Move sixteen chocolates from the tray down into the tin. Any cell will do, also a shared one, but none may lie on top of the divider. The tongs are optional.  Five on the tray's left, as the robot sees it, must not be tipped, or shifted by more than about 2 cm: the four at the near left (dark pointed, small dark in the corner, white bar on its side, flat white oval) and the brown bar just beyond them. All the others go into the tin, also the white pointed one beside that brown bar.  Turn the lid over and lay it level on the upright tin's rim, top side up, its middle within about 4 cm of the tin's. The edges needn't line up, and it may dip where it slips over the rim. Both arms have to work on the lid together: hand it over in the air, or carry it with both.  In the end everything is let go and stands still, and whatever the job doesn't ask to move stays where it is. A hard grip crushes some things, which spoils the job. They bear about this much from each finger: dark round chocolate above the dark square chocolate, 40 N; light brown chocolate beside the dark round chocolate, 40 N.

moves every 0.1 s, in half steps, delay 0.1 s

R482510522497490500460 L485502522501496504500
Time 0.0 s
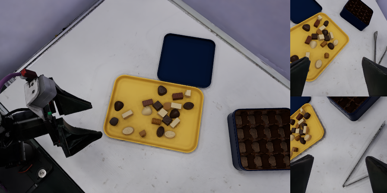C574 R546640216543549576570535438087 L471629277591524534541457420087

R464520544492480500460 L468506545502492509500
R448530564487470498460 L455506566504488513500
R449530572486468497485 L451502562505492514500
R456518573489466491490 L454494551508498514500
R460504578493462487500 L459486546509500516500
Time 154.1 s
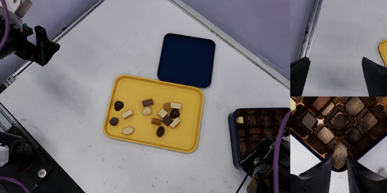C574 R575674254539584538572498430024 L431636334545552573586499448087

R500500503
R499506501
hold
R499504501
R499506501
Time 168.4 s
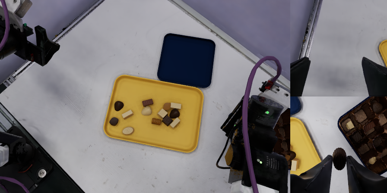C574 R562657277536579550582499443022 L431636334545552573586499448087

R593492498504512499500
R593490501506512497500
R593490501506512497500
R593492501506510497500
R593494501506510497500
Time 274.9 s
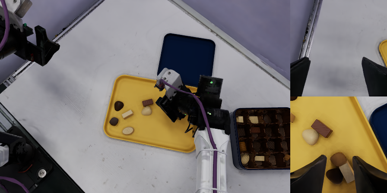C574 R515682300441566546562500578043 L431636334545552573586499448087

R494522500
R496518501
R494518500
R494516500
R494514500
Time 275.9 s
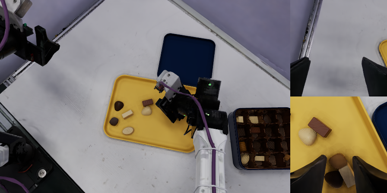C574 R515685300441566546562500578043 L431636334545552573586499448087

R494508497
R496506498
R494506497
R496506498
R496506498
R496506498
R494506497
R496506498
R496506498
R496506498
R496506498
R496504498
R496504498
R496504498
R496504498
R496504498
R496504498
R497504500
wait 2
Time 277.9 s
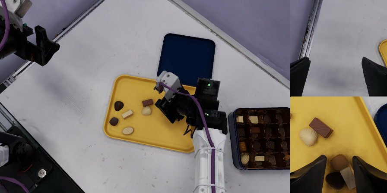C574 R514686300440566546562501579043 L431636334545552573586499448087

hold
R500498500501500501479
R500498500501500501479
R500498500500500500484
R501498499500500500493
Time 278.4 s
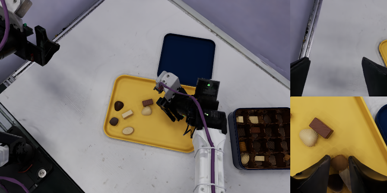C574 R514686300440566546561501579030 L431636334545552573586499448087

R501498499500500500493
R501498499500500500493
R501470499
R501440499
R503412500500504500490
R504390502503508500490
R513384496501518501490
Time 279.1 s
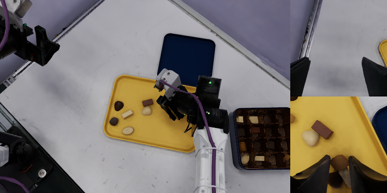C574 R514682300440565546561501579030 L431636334545552573586499448087

R524380491500526503490
R548370491504536502490
R574366492510542499490
R594382490510548499490
R615404495511554498490
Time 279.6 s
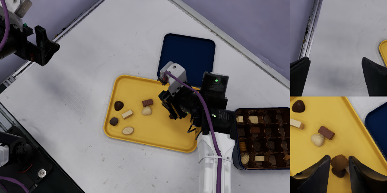C574 R516670299443565551570505572030 L431636334545552573586499448087

R623424498511558498490
R620434498511560498490
R616428499513560496490
R616416502517562495490
R617410503519562494490
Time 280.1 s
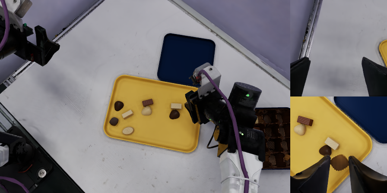C574 R534666296460565565587506548030 L431636334545552573586499448087

R620412501519564494490
R625418499519566494490
R626428495519568494490
R626434492519568494490
R626434492520570492490
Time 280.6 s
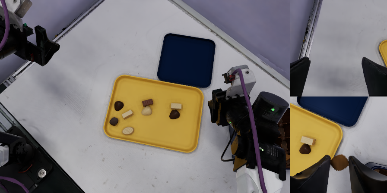C574 R551662294483563575598505519030 L431636334545552573586499448087

R629432492522570491490
R631432491522570488490
R632432490522568488490
R634434488523568487490
R632438487523568487490
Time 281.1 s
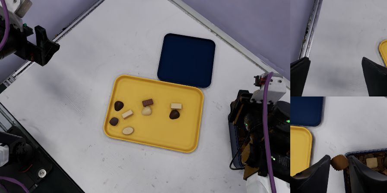C574 R568663292509561578599503486030 L431636334545552573586499448087

R632446484520568487490
R634452483519566488490
R635460481516564488490
R638468484516562488490
R639472486516560488490
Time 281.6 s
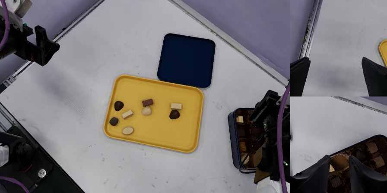C574 R585662290535557574590501457030 L431636334545552573586499448087

R628482485515554489490
R615488486513550488490
R588478489513540488490
R572482493513534488490
R561482495515528486490
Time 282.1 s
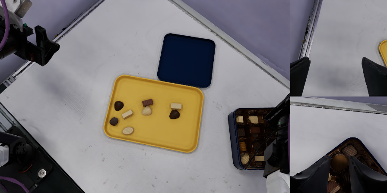C574 R599668288551557565579499439030 L431636334545552573586499448087

R557474497516524488490
R553484495513522488490
R548492491510518490490
R544494489509518492490
R542500486507518493490
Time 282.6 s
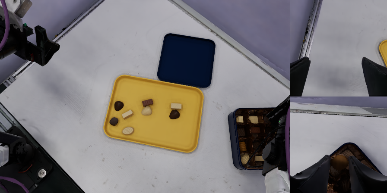C574 R602669289555553565577499436030 L431636334545552573586499448087

R537502484507516493490
R536500486507516493490
R536498486507516493490
R537496487507516493490
R537496487507516493490
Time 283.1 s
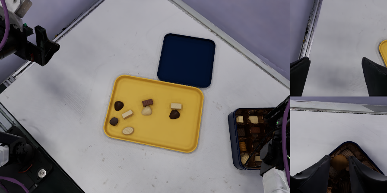C574 R602673289555553565576500435030 L431636334545552573586499448087

R537496487507516493490
R536494486507516493490
R536488486507516493490
R536484486506516495490
R536482486507516493490
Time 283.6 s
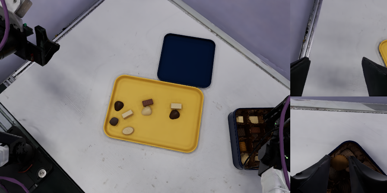C574 R602675289555553565576500435030 L431636334545552573586499448087

R536482486506516495490
R536482486506516495490
R536482486506516495490
R536482486506516495490
R536482486506516495490
R536482486505516493490
R534482487505516493490
R533482489506514495490
R526482493506512495490
R524482494506510495490
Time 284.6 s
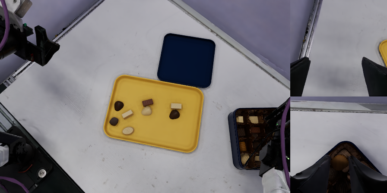C574 R604675288557553563575499434030 L431636334545552573586499448087

R524482494506510495490
R524482494506510495490
R524484494506510495490
R524484494506510495490
R523484492506510495490
R523486492504510496490
R523486492504510496490
R523486492504510496490
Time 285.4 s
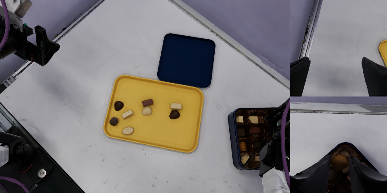C574 R604674288557552564575500434030 L431636334545552573586499448087

R523486492504510496490
R523486492504510496490
R522486491503510494490
R522486491503510494490
R520486492504510496490
R517488495504508496490
R516488496504508496490
R516488496504506496490
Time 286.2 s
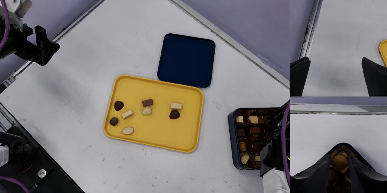C574 R605674288558551563574500432030 L431636334545552573586499448087

R514488495503506497490
R514490495503506497490
R514490495503506497490
R513490496503506497490
R513490496503506497490
R513490496503506497490
R513492496503506497490
R514494498502506496490
R514496498502506496490
R513498499502506496490
R513498499503504497490
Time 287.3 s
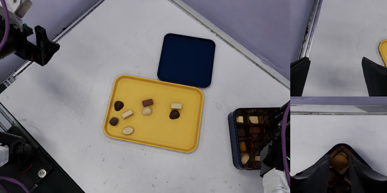C574 R606674288559551562573499432030 L431636334545552573586499448087

R511496500503504497490
R510494499503504497490
R510496499503504497490
R510496499503504497490
R510496499
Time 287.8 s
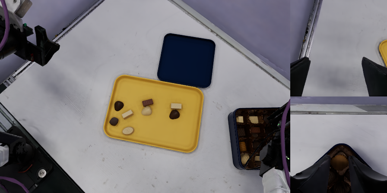C574 R606675288559551562573499431030 L431636334545552573586499448087

R509498498
R509496498
R509496498
R509496498
R509496498
R509496498
R509496498
R509496498
R509496498
R506496497
R504498499
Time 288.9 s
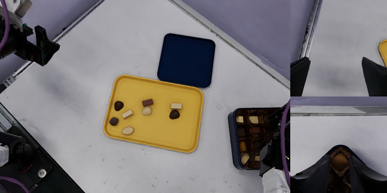C574 R607675288561550562572499430030 L431636334545552573586499448087

hold
hold
hold
R499500501500500500514
R499500501500500500506
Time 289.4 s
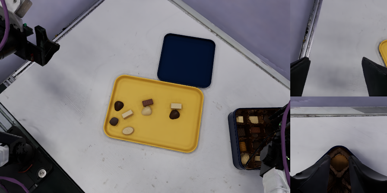C574 R607675288561550562571499430030 L431636334545552573586499448087

hold
hold
hold
hold
hold
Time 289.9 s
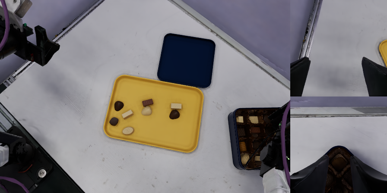C574 R607675288561549562571499430035 L431636334545552573586499448087

R499470501504498496500
R500440503509500495500
R500412503513500491500
R499384501517500489500
R484362504517498489500
R469344504517498489500
R442360508510494493512
R418390508503490500512
R393426514494482505509
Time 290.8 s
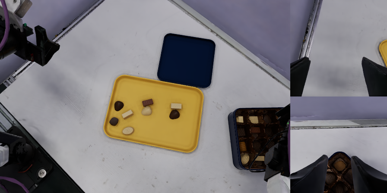C574 R606661288563543564571501429042 L431636334545552573586499448087

R382452514490478510500
R384464507485476511500
R387464504485476511500
R387460501485472511500
R384458504487470512500
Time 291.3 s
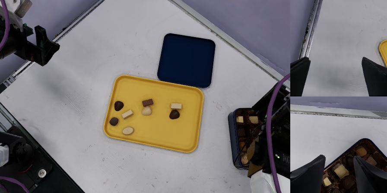C574 R588659292554551567578499438047 L431636334545552573586499448087

R381452507487468512500
R382446508485468511500
R382444511485466511500
R382452508484464509500
R382472502481464509500
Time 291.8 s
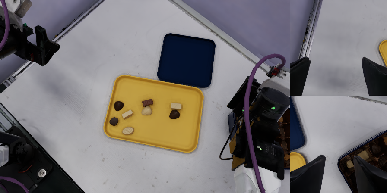C574 R569658295539561569587500450047 L431636334545552573586499448087

R384494498476464509500
R387510498473464509500
R390522501473464509500
R391542500471464507500
R393554493469466507500
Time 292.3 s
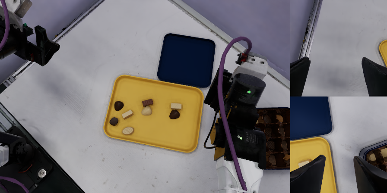C574 R552656298525569568594500466047 L431636334545552573586499448087

R393552493471468507500
R395544496474468505500
R401540496479470503500
R407538496481472504500
R432526492484480504500
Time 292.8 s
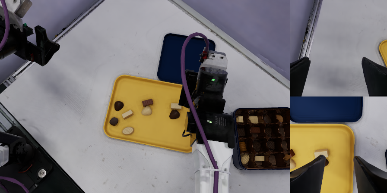C574 R535666300513578561598499481047 L431636334545552573586499448087

R447526492487484504500
R456522491490486501500
R463516493493488501500
R463522493493488501500
R466528493494490503500
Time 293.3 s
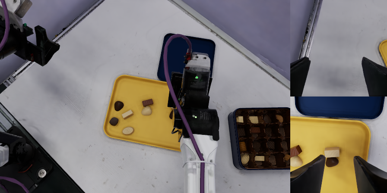C574 R528671300509581558599499486047 L431636334545552573586499448087

R472528493494490503500
R476532492496492501500
R478528493496492501500
R478524493496492501500
R478518496499492501500
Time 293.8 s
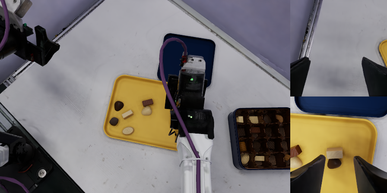C574 R526675300508582557599499487047 L431636334545552573586499448087

R478520496499492501500
R479524492496492501500
R478518493496492501500
R479512495499492501500
R480512494496494501500
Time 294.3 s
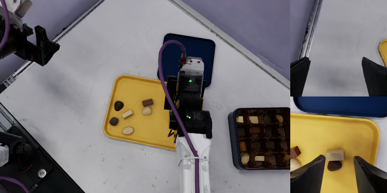C574 R526677300508581557599499487047 L431636334545552573586499448087

R481512491496494501500
R480506494496494501500
R480506494496494501500
R480506494496494501500
R480506494496494501500
R480504494496494501500
R483504494496494501500
R488502492497494503500
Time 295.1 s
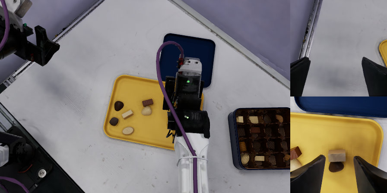C574 R525679300508582557599499488047 L431636334545552573586499448087

R493502493
R496502493
R496502493
R498502491
R498502491
R498502491
R498502491
R498502491
R499500493
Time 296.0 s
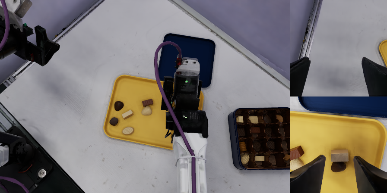C574 R524679300506582557599500489047 L431636334545552573586499448087

R500498494
R502496496
R502496496
R502496496
R502496496
R502496496
R503502494
R503506494499498499500
R503510494
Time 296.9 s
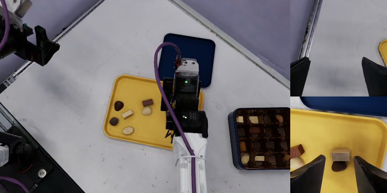C574 R523680299505583556600500491047 L431636334545552573586499448087

R501510499
R501508501
R501508507
R501506510507498499500
R502504514507498499500
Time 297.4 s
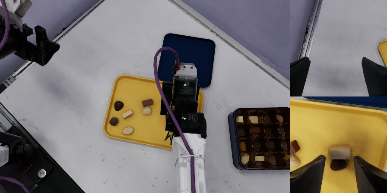C574 R523684297505584553600499492047 L431636334545552573586499448087

R501502516508498500500
R501502516508500500500
R501506513507500499500
R502508511
R502504511506500500500
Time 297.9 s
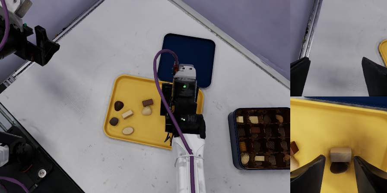C574 R523686297504584554600500493047 L431636334545552573586499448087

R504502513506500500500
R502502511
R502504511
R504504510
R504504510
R504504510
R502504509
R504504510
R502504509
R502504509
R502504509
R502504509
R502504509
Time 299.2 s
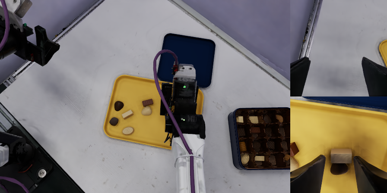C574 R523686298504583555600500493047 L431636334545552573586499448087

R504504507
R503506506
R503506506
R503506506
R504506504
R504506504
R504506504
R504506504
R504506504
R503506503
R503506503
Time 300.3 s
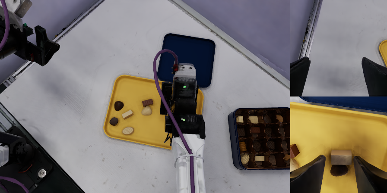C574 R523686298504583556600500493047 L431636334545552573586499448087

R503506500
R503504500
hold
hold
R503502500500502500480
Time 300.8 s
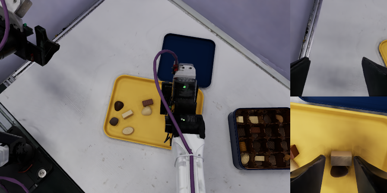C574 R523686298504583556600500493047 L431636334545552573586499448087

R503502500500502500480
R503502500500502500485
R503502500500502500494
R503502500500502500494
R503502500500502500494
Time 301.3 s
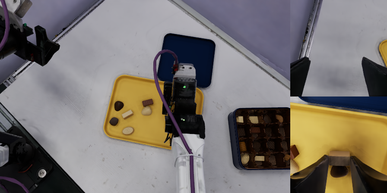C574 R523686299504582556600500493034 L431636334545552573586499448087

R503474500500502500504
R501444499
R501416499
R501390501
R512382495501500499500
R521386481
R540404461499498499500
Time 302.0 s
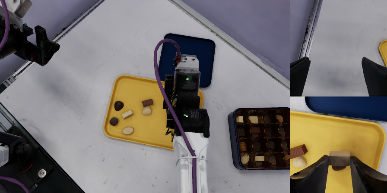C574 R523675301504581558600500493034 L431636334545552573586499448087

R553410448
R565410443
R566404442507494499500
R565406443510492499500
R562414443510490499500
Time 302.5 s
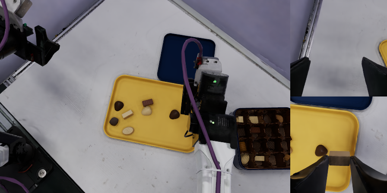C574 R536667293506583555600499491034 L431636334545552573586499448087

R560420450510490499500
R560426450510490499500
R560432450510488499500
R559438446510488499500
R559440446511488498500
